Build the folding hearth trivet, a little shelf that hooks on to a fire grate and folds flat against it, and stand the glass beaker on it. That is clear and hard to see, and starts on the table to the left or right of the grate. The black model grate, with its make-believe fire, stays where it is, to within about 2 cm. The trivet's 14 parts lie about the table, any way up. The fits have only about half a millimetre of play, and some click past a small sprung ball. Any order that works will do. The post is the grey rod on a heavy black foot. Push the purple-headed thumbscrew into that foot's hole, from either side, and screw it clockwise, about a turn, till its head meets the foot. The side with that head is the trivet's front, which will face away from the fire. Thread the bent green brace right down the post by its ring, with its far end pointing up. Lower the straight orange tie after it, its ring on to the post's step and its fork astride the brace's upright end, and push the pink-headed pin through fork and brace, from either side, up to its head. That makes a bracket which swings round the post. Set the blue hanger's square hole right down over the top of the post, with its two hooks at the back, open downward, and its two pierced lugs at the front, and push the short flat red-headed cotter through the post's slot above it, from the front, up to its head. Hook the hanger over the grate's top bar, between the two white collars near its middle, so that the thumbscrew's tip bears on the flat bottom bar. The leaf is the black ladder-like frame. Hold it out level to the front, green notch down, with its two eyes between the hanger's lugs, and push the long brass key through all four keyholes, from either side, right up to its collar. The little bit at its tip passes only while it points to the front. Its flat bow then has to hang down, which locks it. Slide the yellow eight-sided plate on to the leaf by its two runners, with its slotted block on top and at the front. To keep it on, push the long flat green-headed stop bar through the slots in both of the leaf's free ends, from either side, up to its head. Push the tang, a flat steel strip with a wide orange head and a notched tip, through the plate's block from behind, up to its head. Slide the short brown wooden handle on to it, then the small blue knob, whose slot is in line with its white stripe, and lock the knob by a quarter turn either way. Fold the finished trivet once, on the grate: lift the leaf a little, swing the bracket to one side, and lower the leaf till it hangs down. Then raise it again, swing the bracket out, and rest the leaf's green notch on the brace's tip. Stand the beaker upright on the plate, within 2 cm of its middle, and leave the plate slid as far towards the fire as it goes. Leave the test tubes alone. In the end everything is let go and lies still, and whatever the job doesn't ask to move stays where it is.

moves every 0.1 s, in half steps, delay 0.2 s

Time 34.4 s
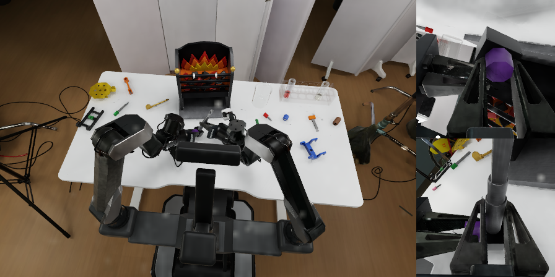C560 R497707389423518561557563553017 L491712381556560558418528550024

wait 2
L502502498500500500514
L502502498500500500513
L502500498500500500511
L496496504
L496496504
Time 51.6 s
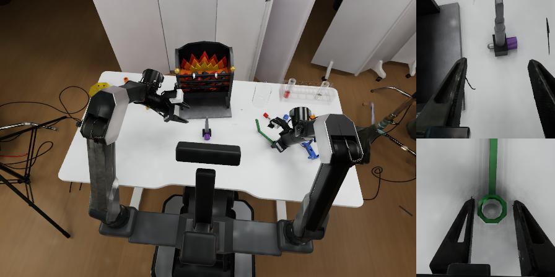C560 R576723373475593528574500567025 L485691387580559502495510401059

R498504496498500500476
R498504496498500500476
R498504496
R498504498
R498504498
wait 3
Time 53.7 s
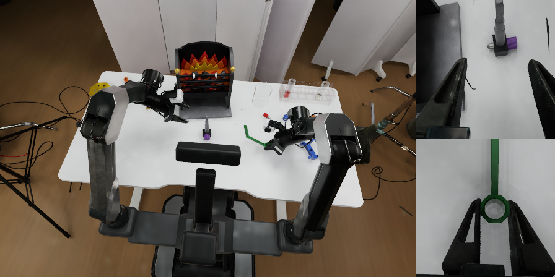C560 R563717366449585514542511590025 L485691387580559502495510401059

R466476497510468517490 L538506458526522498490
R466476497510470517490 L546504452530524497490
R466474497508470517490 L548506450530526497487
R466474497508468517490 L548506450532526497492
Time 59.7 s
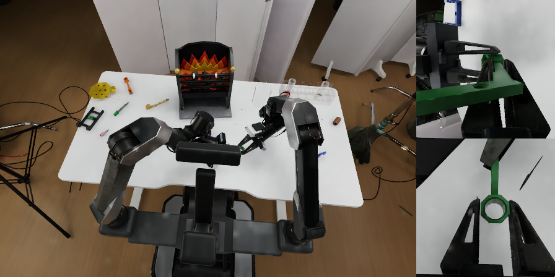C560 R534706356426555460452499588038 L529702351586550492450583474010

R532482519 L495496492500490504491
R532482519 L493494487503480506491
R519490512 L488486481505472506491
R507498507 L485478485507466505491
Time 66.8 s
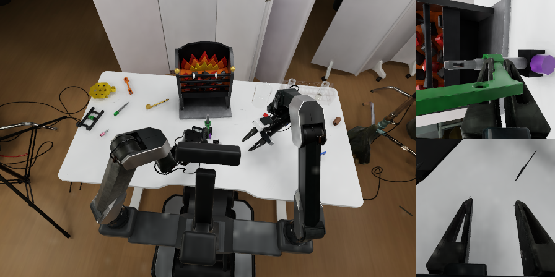C560 R540702359426554461452498588040 L505707377547538579503589455010

L500518498
L500518498
L500512498
L500512498
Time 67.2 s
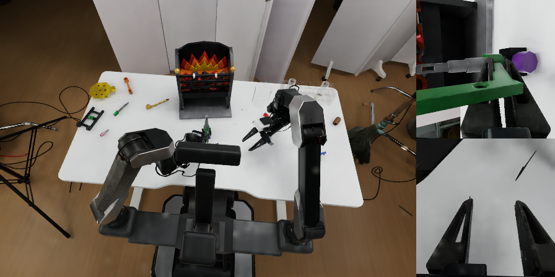C560 R540702359426554461452498588040 L504711377547540579502589454010

L502512498
L500510498
L500504498
hold
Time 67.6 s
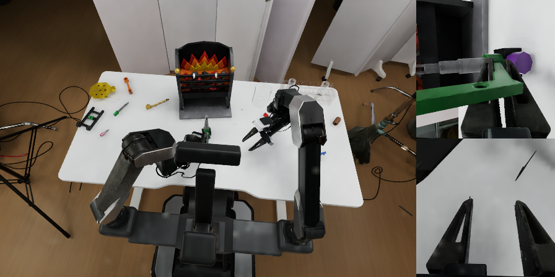C560 R540702359426554461452498588040 L504712377547539579503589454010

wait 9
L500502500500500500517
L500500500500500500517
L488486481500500500513
L479468462
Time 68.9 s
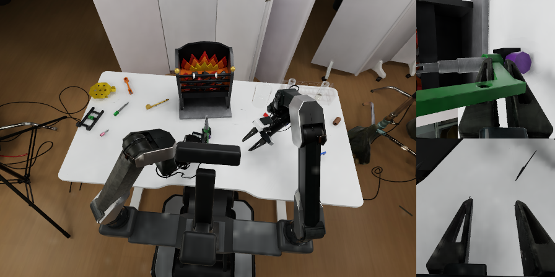C560 R540702359426554461452498588040 L504714376547541578502588453025

L464460479499490490500
L456460506495480484500
L453462532492472481500
L454460542492468479500
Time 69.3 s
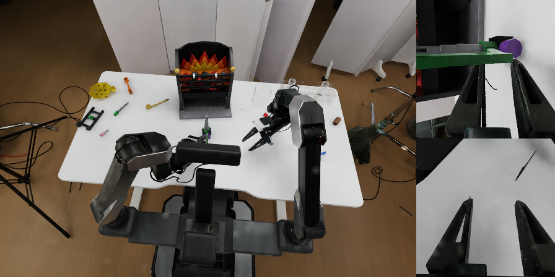C560 R540702359426554461452498588040 L497709372543542580511586449025

L452462548494468476500
L452462548494468476500
L450468551494468476500
L452468550496468476500
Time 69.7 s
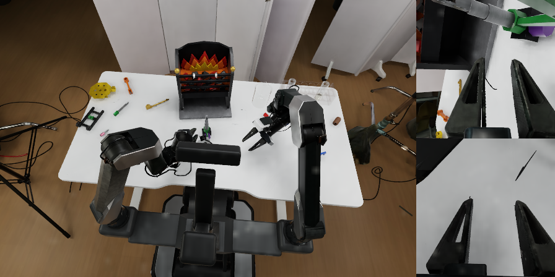C560 R540702359426554461452498588040 L489705379533543584531579447025

L450472553496466476500
L449474555496466476500
L449478557498466478500
L447482559498466478500
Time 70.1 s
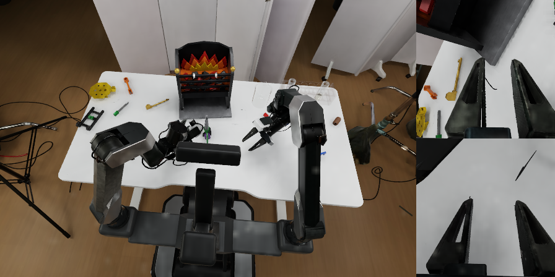C560 R540702359426554461452498588040 L479702388520544588556568453025

L447486559498468476505
L445486561498468476505
L443492563498468478500
L444494565500468478500
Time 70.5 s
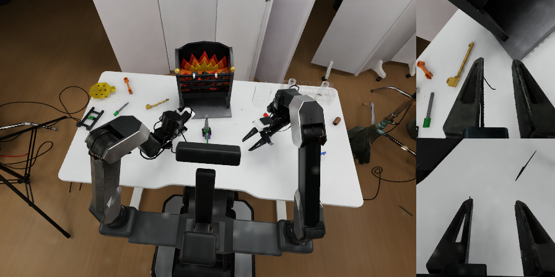C560 R540702359426554461452498588040 L469700399508544589576556466030

L462494544501480486500
L462498542501480486500
L454498550502476482500
L458498546503480486500
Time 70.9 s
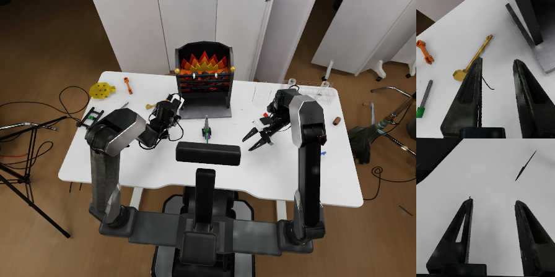C560 R540702359426554461452498588040 L463701406500545589585547476030

L456502544503480486500
L450504551503476484500
L452504548503478486500
L450506547503480486500
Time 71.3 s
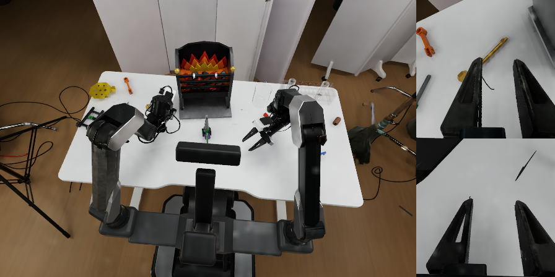C560 R540702359426554461452498588040 L454702415491545589593536491030

L444508549503478484500
L442508549503478486500
L442512549505478488500
L440514549505478486500
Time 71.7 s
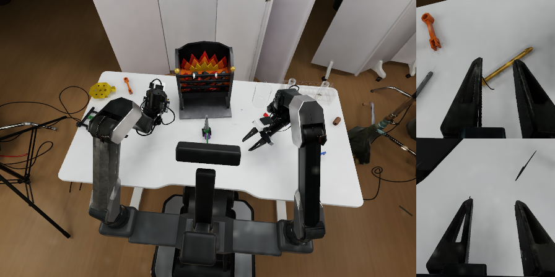C560 R540702359426554461452498588040 L444705423484546587596527504030

L436518548505478486500
L434518548505478486500
L434520546505478486500
L432522544505478486500
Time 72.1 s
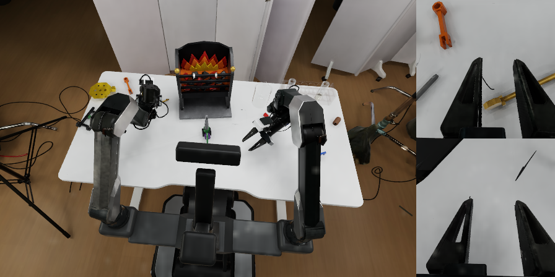C560 R540702359426554461452498588040 L435709431477547585597518516030

L452512528503486492500
L452514526503486494500
L448516529505486492500
L445516531507486489500
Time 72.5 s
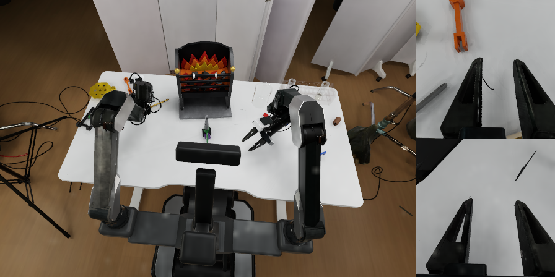C560 R540702359426554461452498588040 L425714437471548583596509528030

L448516525505486492500
L468504519504492496500
L475500514504494498500
L475500514506494495500
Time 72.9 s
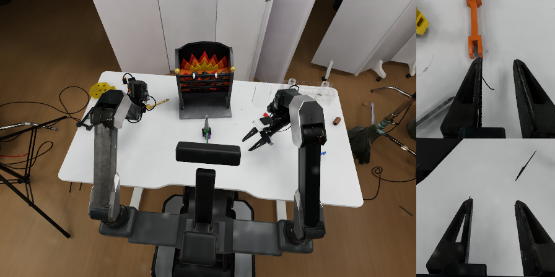C560 R540702359426554461452498588040 L418718440468548581594505534030

L473504512506492495500
L475502512504494498500
L479498512504494498500
L479496512504494498500
